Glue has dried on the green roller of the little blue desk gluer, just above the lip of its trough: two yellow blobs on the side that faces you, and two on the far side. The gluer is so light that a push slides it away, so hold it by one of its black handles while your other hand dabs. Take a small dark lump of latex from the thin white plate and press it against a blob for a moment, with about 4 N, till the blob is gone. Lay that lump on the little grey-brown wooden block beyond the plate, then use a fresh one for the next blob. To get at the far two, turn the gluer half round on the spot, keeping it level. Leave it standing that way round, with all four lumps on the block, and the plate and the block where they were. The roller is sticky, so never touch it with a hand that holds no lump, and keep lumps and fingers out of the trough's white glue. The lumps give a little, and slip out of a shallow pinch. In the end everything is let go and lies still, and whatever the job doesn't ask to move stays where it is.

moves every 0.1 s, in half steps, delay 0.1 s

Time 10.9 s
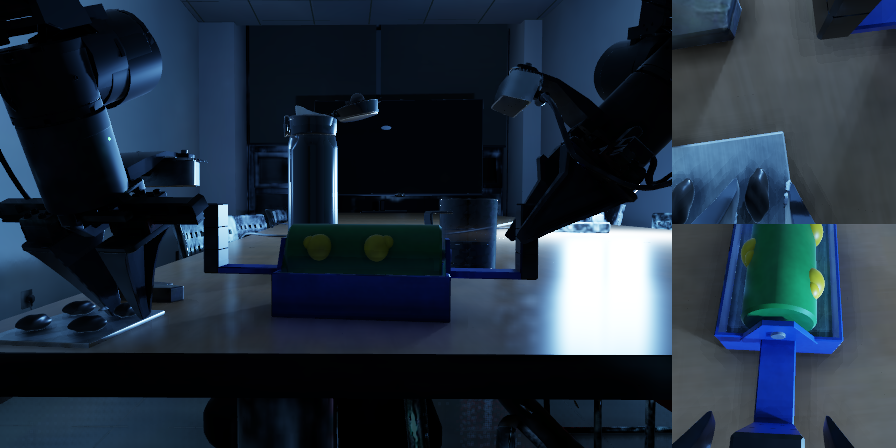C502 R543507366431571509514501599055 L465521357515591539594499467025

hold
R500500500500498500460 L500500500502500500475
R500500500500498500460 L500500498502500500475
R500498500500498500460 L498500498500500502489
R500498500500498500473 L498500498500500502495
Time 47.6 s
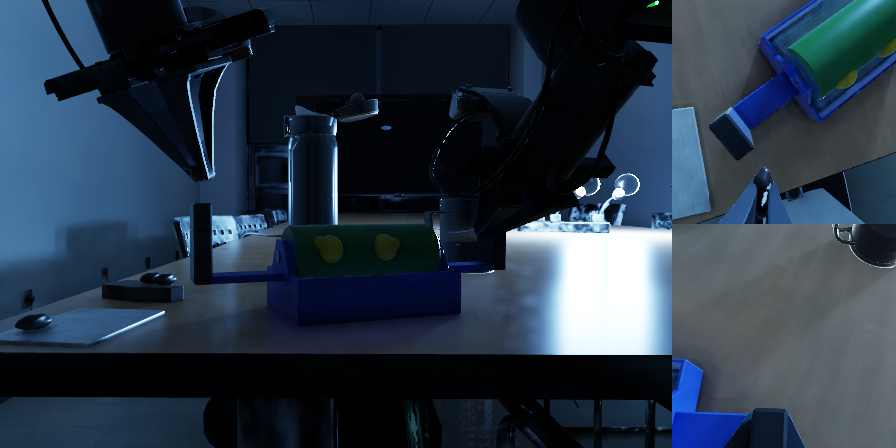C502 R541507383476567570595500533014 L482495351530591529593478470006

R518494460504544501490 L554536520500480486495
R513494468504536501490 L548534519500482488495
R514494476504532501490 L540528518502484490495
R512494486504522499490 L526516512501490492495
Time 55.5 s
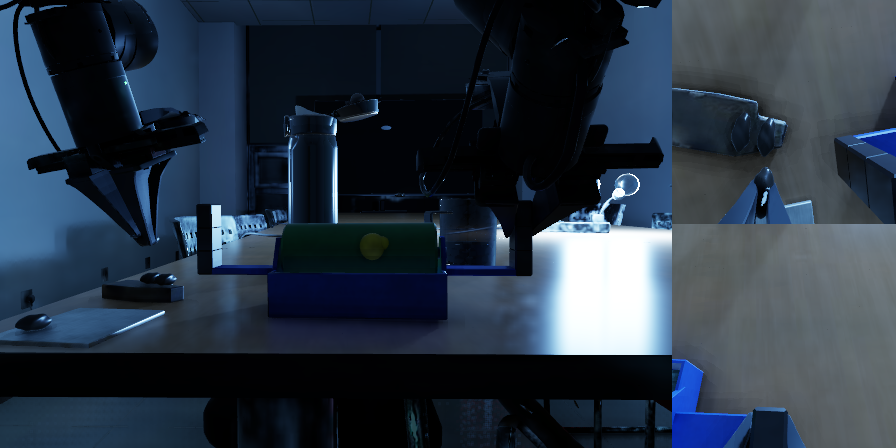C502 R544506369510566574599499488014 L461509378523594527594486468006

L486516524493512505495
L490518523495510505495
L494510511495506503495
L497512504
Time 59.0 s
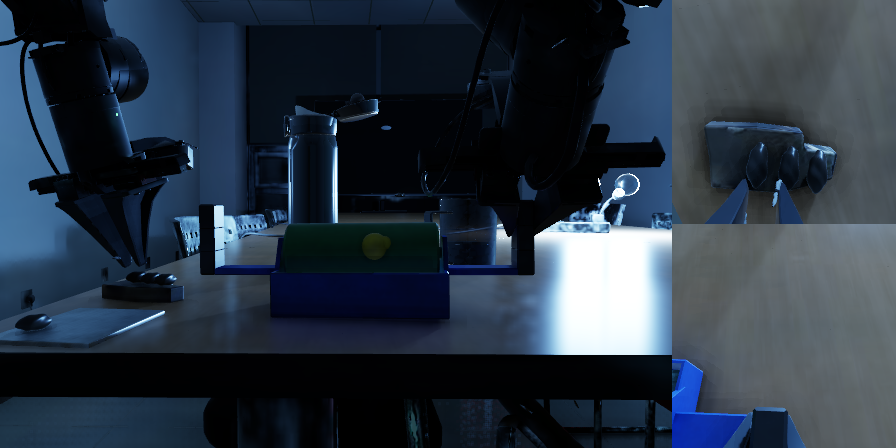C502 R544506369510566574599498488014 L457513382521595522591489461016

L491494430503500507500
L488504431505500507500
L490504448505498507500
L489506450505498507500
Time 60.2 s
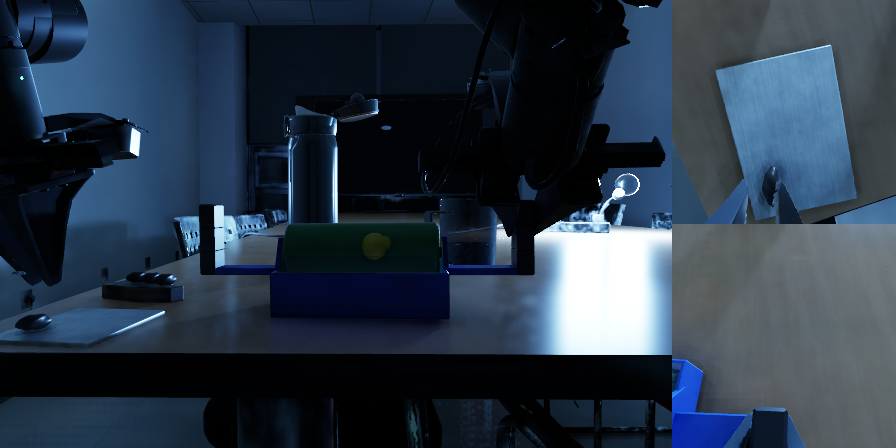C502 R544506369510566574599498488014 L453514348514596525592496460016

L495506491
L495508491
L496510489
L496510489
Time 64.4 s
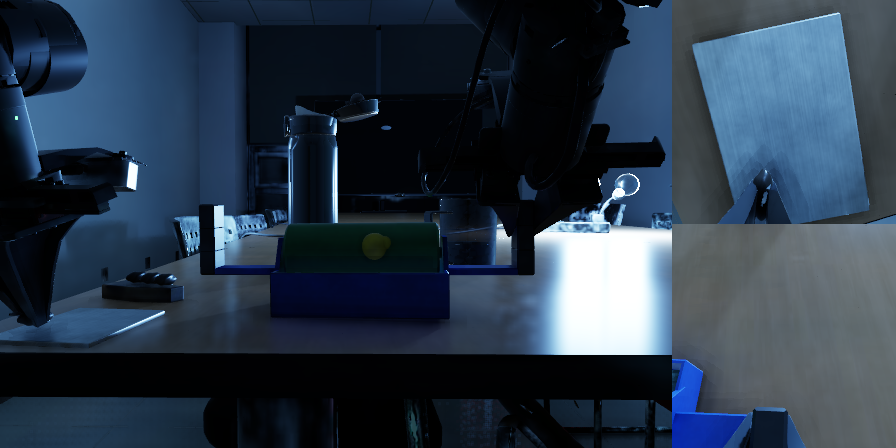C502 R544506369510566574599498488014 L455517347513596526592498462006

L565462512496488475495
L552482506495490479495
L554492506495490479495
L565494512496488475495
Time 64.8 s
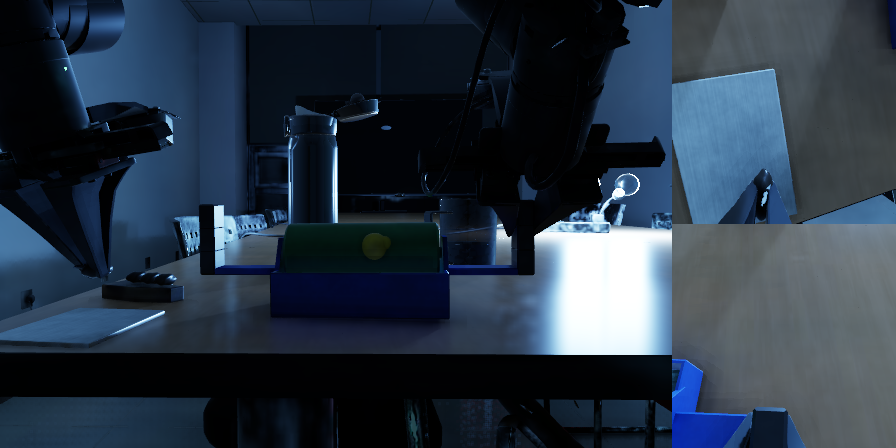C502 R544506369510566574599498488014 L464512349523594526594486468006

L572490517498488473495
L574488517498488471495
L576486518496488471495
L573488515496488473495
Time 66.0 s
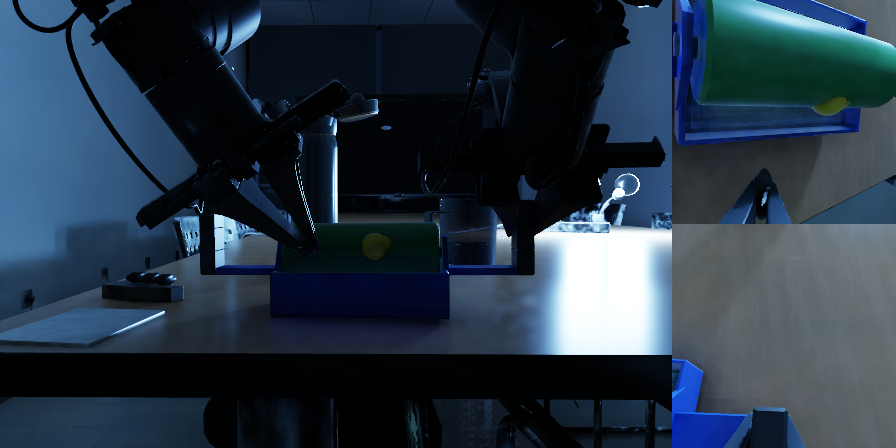C502 R544506369510566574599498488014 L501508355555578530583445489006

L535492509500496488495
L533494511502498490495
L529492508502498490495
L523492508501498492495
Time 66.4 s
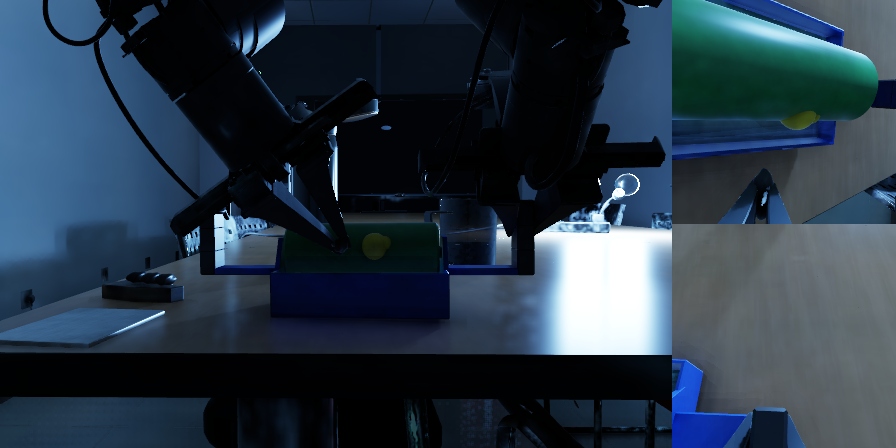C502 R544506369510566574599498488014 L508508356559575532580440492006

L521494507501498492495
L521494507501498492495
L521494507501498492495
L519492507501500494495
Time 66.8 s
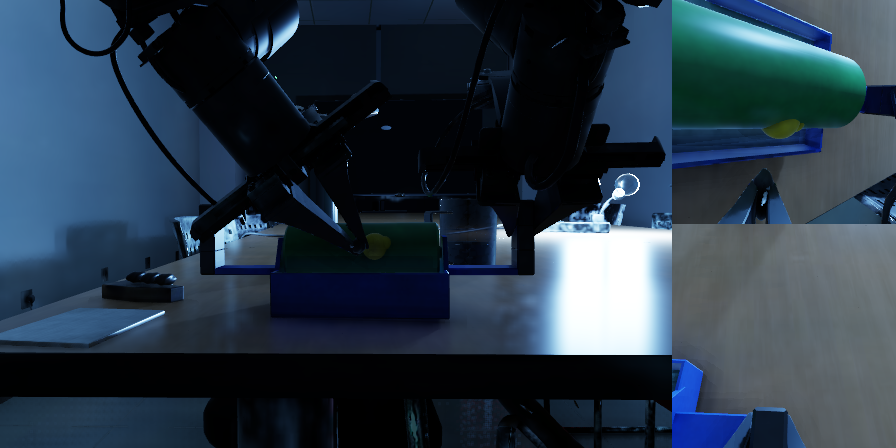C502 R544506369510566574599498488014 L511508357560573532578438494006

L513492506
L508492503
L504494503
L504494501
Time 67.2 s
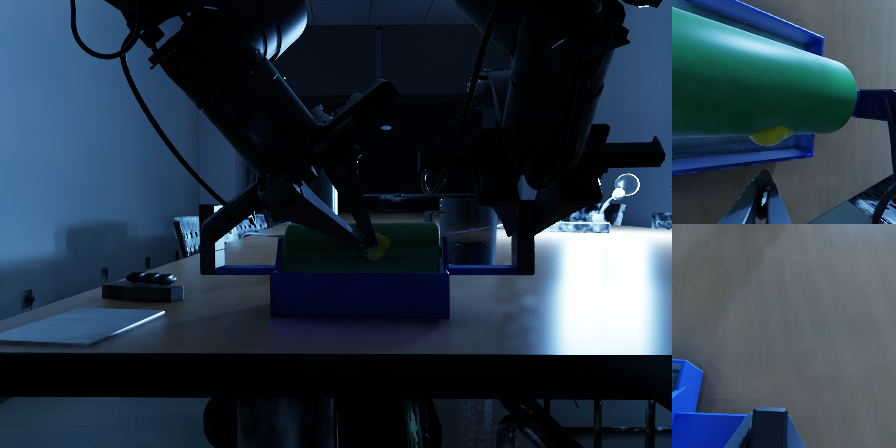C502 R544506369510566574599498488014 L512508357561572532578437494006

L504494501
L504494501
L504496503
L504496503
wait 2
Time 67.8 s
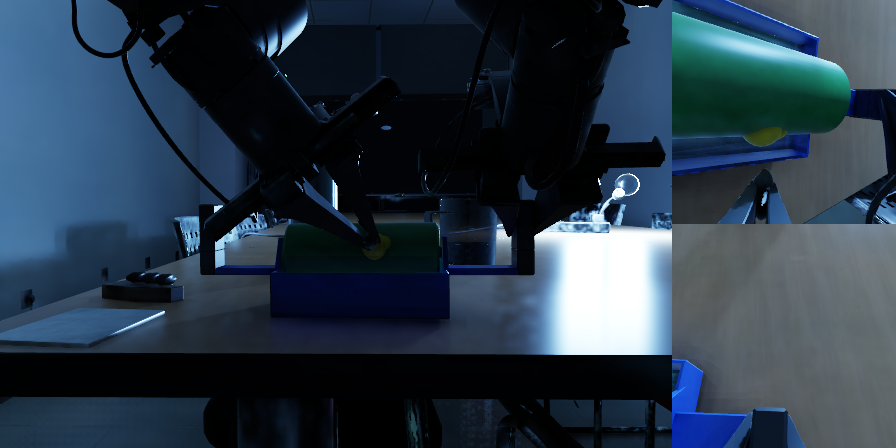C502 R544506369510566574599498488014 L512507357562572532577437493006

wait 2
L500504510
L502506516
L501506518
L500506516
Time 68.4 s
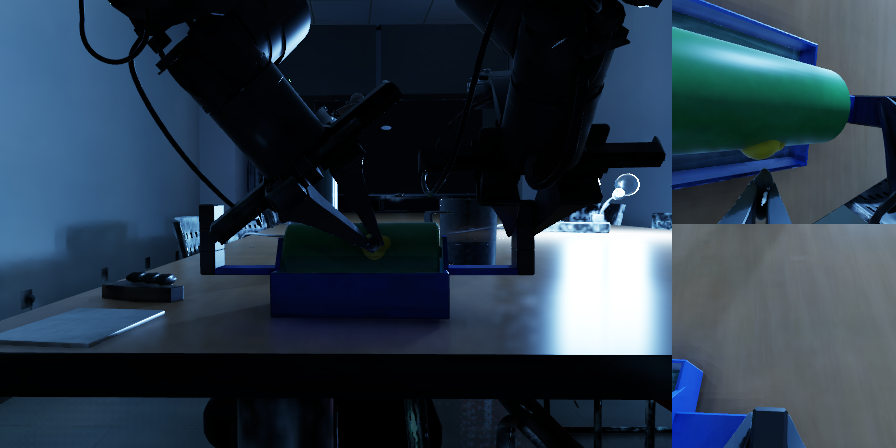C502 R544506369510566574599498488014 L513508360562571532577436493006

L500506514
L498506514
L498508516
L494508515
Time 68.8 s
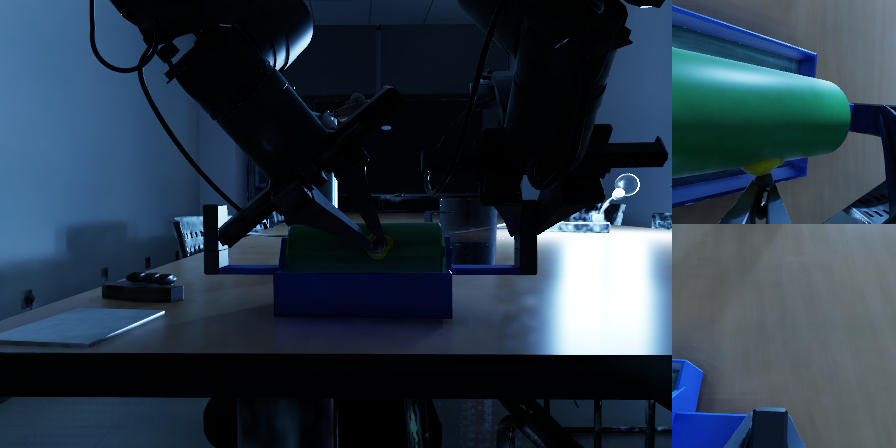C502 R545506369511566574599498487014 L514509362563571531576435493006

L492506511
L493502505
L493502505
L493502507
L493502505
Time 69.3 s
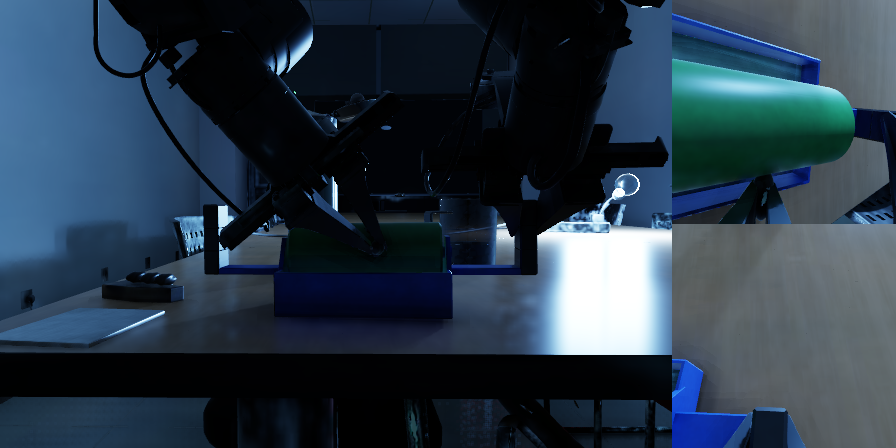C502 R545506369511566574599498487014 L514509362563571531576436493006

L495502505
L495502505
L495502503
L495502503
L495502503
L495502503
L497502504
L497502504
L497502504
L497502504
L497502504
L497500504
L497500504
L480494485
L465488466501500504495
L445486465502506512495
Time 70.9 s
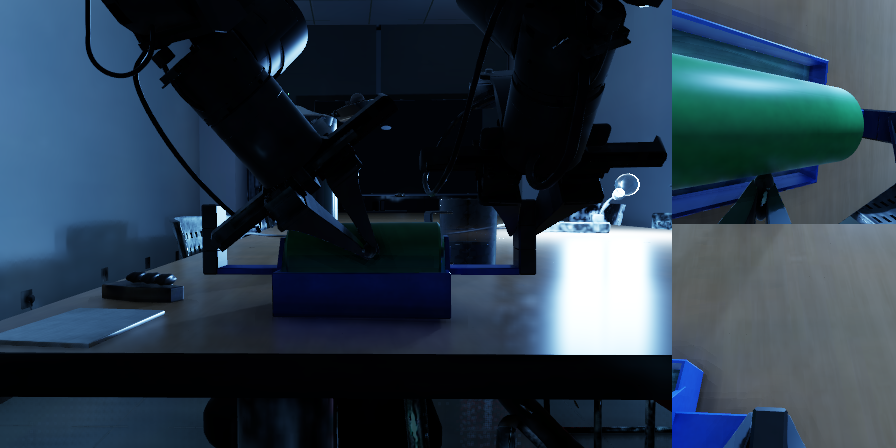C502 R544506369510566574599498488014 L510510362560573534578438494006

L447482466500518514495
L465490466497520510495
L462498470495520509495
L455498475494522513495
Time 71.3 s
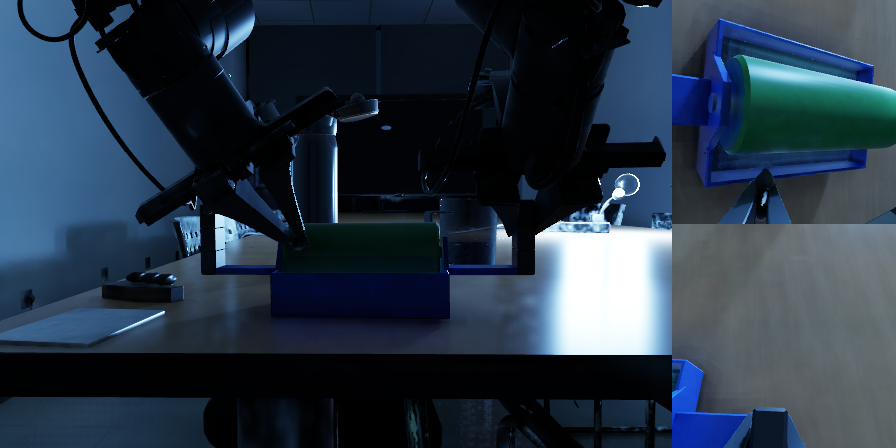C502 R544506369510566574599498488014 L496509361550579535586450490006

L452496481494522513495
L453496487496522514495
L453494491496522512495
L457494493496522512495
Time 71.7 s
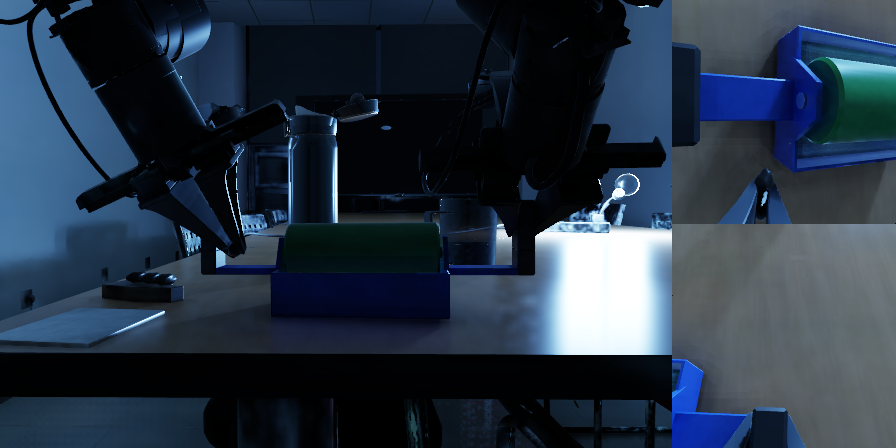C502 R544506369510566574599498488014 L482510363541586532591463484006

L458494500496522512495
L457498504496522514495
L463500502494520511495
L468498511494520511495
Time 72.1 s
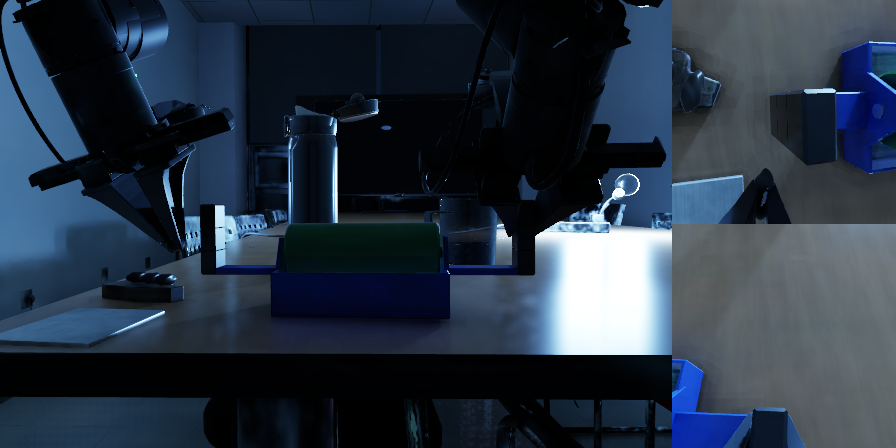C502 R544506369510566574599498488014 L470509367532590531594474478006

L470496522494520511495
L477498517495518509495
L483498522495518509495
L487494534495520509495
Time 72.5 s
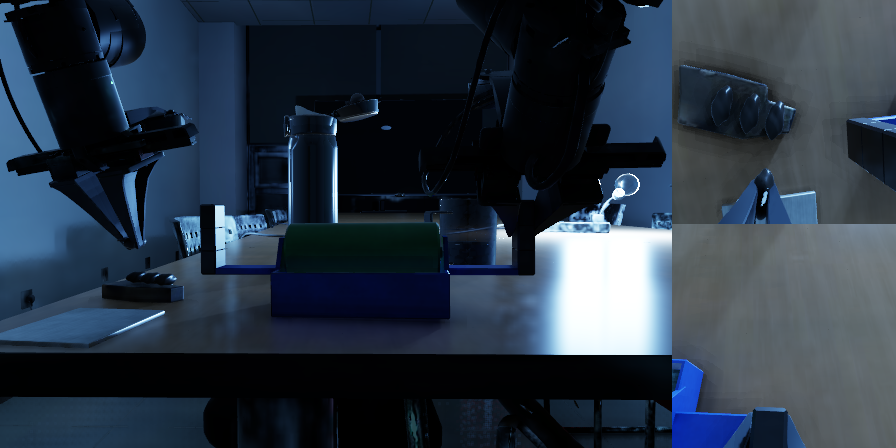C502 R544506369510566574599498488014 L460509375521593530595487472006

L495494530495518507495
L496504524493516507495
L503512521493516505495
L507514517493516503495
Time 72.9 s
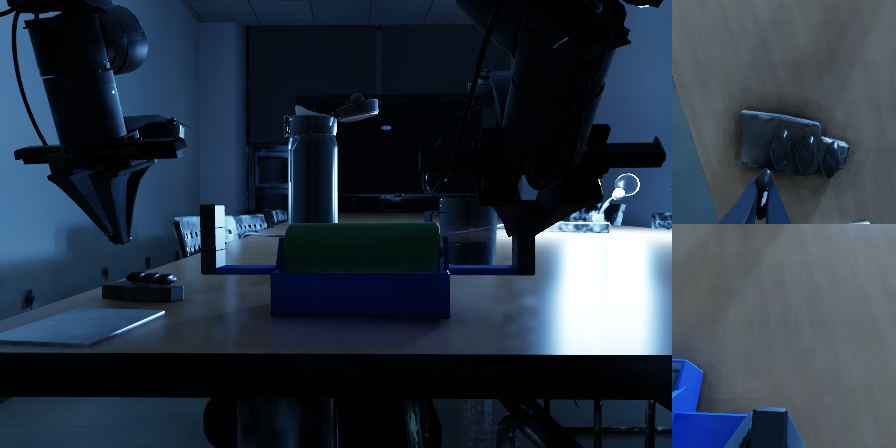C502 R544506369510566574599498488014 L453510384511595529594499466006

L513508506494512499495
L520510499495510493495
L525514496493510491495
L525514498494508489495
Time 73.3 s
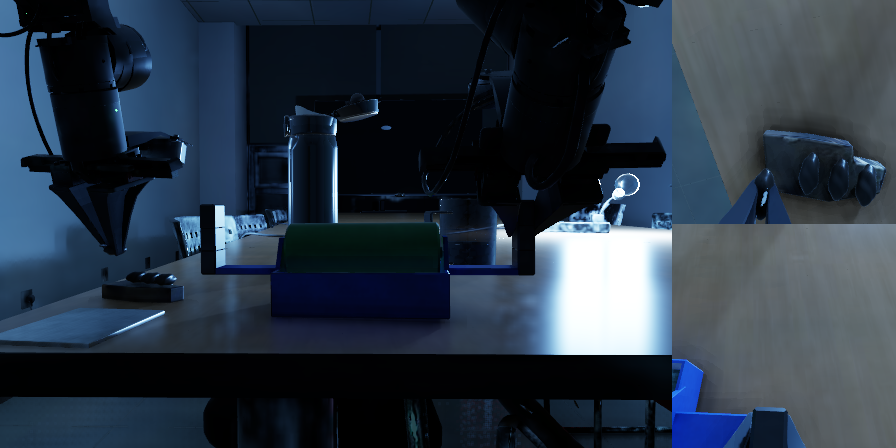C502 R544506369510566574599498488014 L450513388506596528593505463006

L525512496496508489495
L527508496496506487495
L529510494496506487495
L530512488496508487495
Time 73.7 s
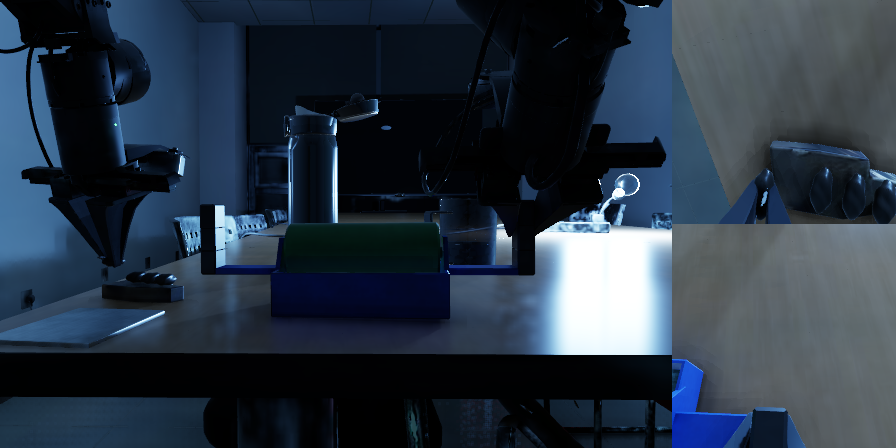C502 R544506369510566574599498488014 L449515390506596528593505463006

L532510489496508487495
L532504489496508487495
L532500489496506487495
L532500487496506487495
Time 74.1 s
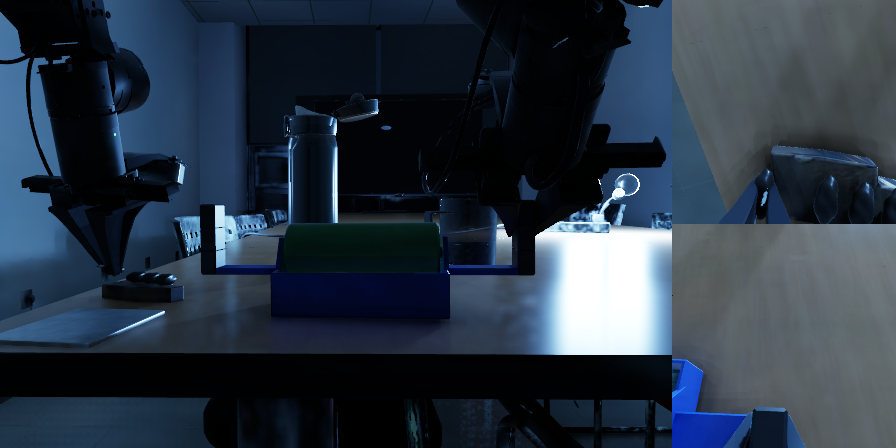C502 R544506369510566574599498488014 L449517390506596528593505463006

L532500487496506487495
L532498487496506487495
L532496489496506487495
L526496490496506489495
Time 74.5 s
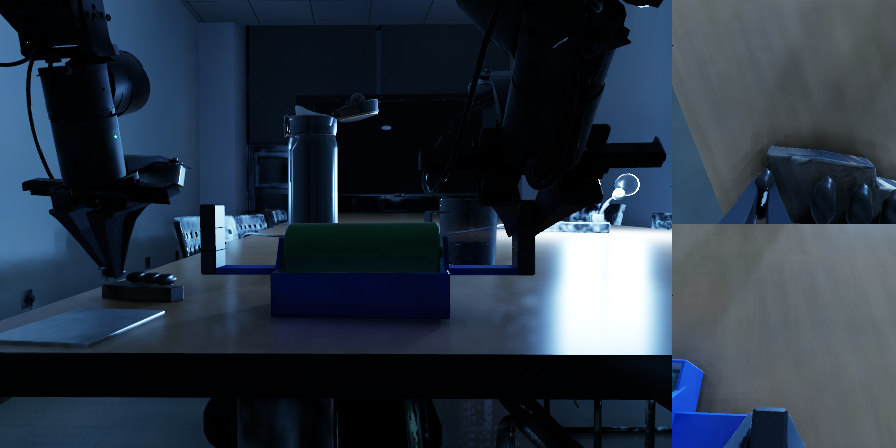C502 R544506369510566574599498488014 L450518389508596527592504462006

L518496491497504493495
L511496496
L504496499
hold
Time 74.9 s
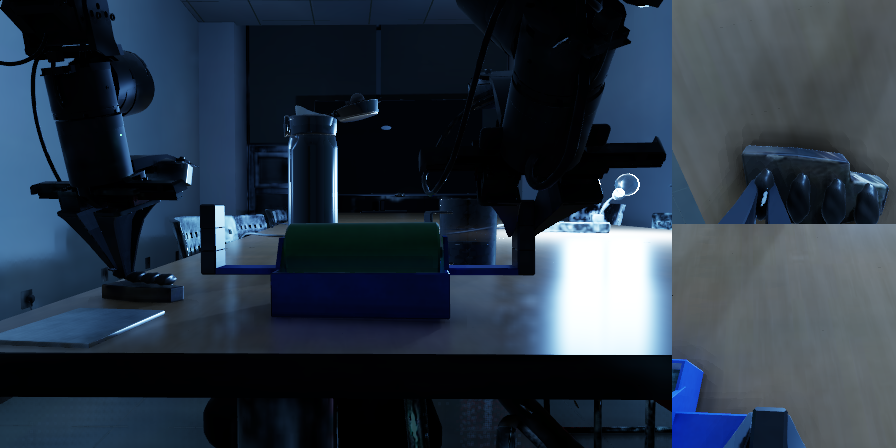C502 R544506369510566574599498488014 L453518388511596526592500460006

hold
hold
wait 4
R500500500500500500537 L500500500500500500514
R500500500500500500537 L502500500500500498511
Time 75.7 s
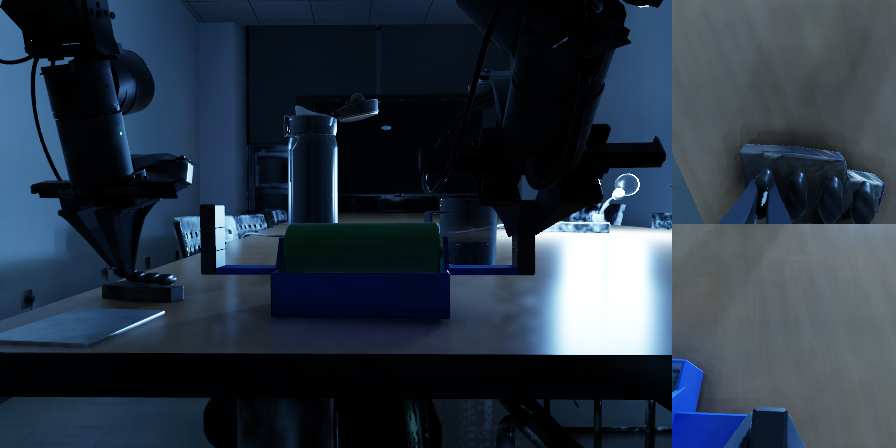C502 R544506369510566574599498488018 L453518388512596525592499460007

R498502500500498500528 L500500500500500498507
R498506498498498500508
R498506498
R498506498
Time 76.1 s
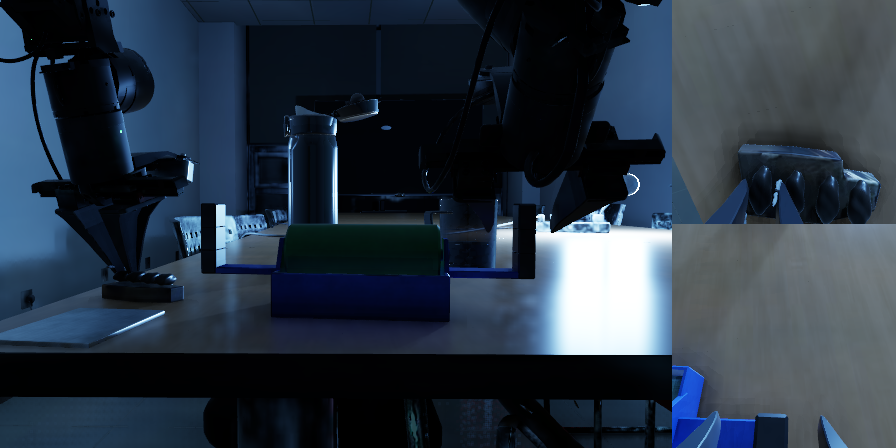C502 R544505369510565575599499487049 L453517388512596525592499460016

R500506498
R500506498
R498506498
R499460478 L500454488
R500416458 L500408476
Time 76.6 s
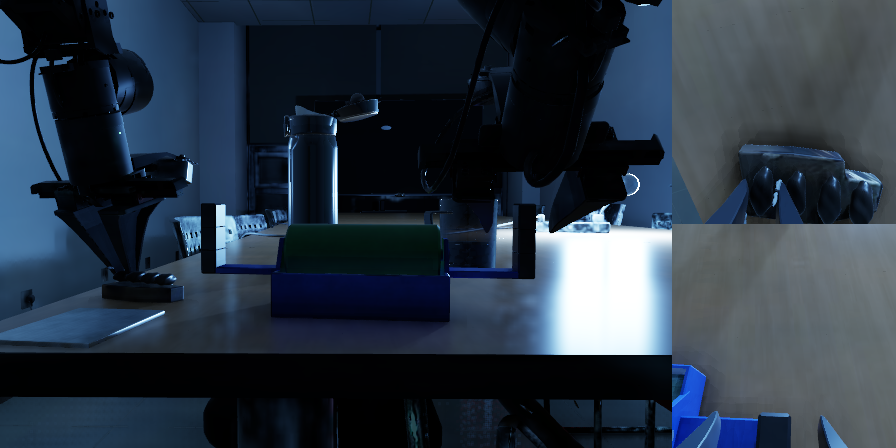C502 R544505369510566574599498488049 L453517388512596525592499460016

R499428469 L501424482
R503470490 L502470490
R507508495 L502510490494500501500
R504506499 L501512492
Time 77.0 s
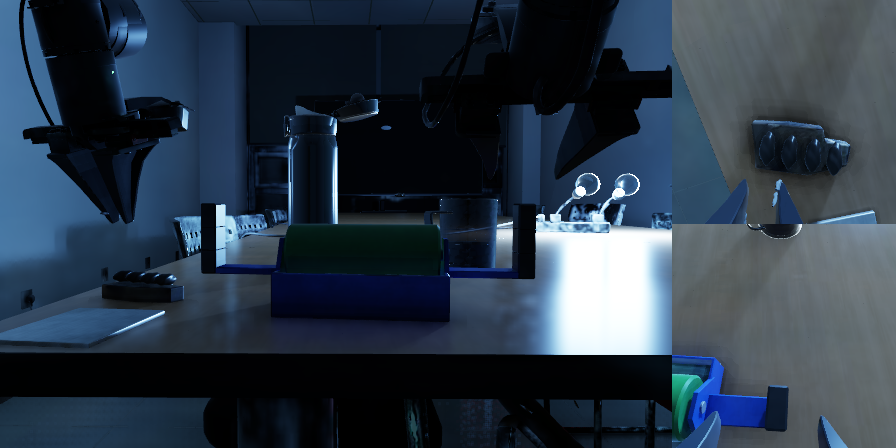C502 R543494364509565575599499490049 L453504386513595528592499460016

R504504501 L501512494
R504504501 L501508496
L500504498
L500502500
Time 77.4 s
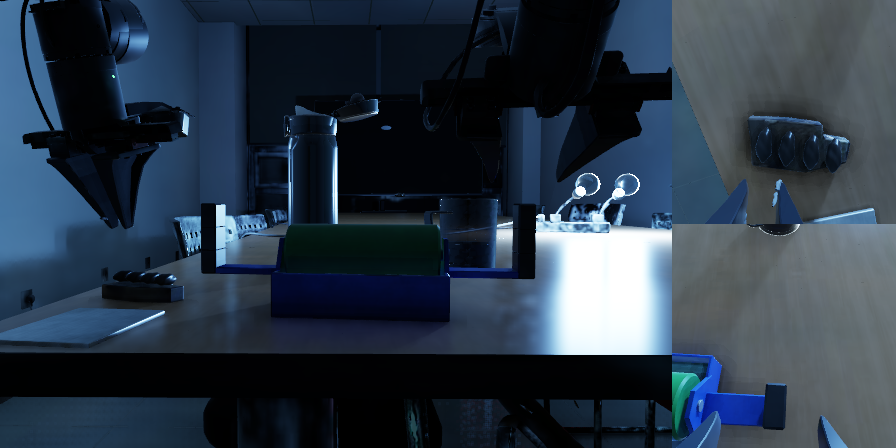C502 R544495364509566575599499489049 L453505385513596526592499460016

hold
hold
hold
hold
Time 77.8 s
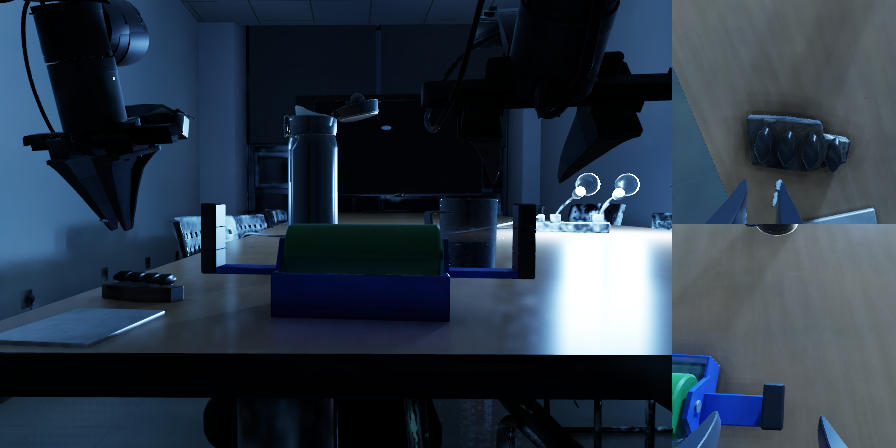C502 R544495364510566575599498488049 L453506385513596525592499460016

hold
hold
hold
hold
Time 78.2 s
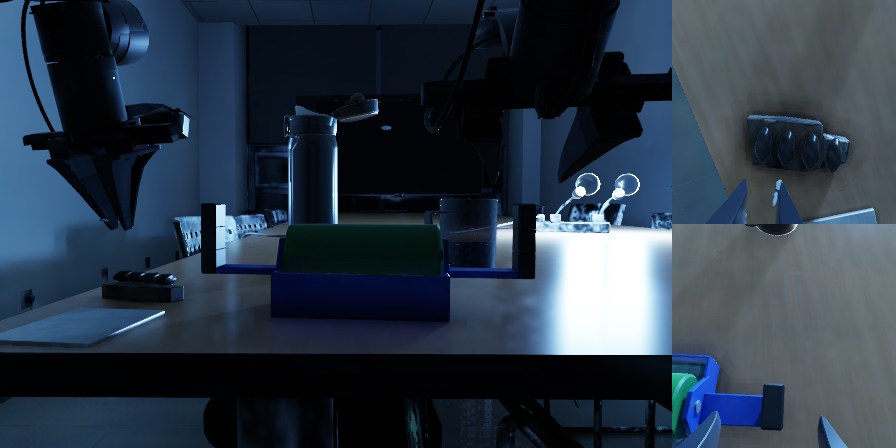C502 R544495364510566575599498488049 L453506385513596526592499460016

hold
hold
hold
hold
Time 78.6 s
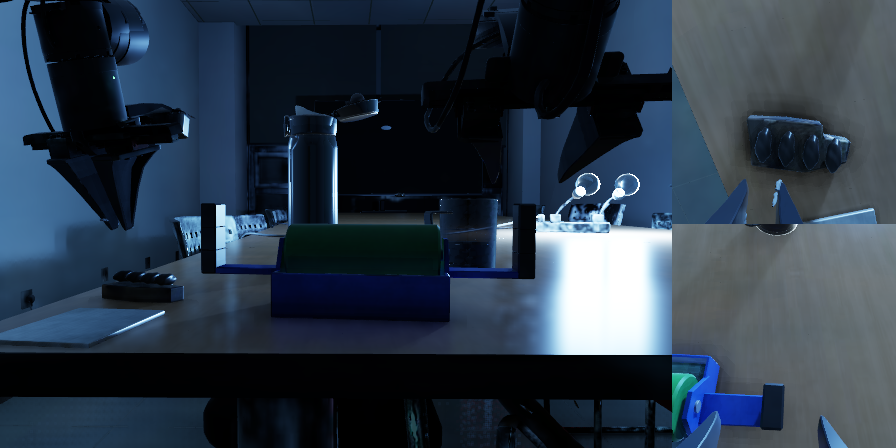C502 R544495364510566575599498488049 L453506385513596526592499460016

hold
hold
hold
hold
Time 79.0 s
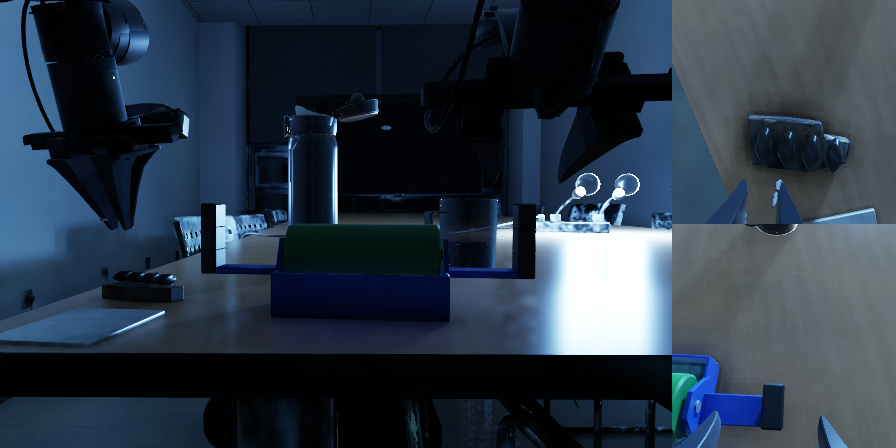C502 R544495364510566575599498488049 L453506385512596526592499460016

done
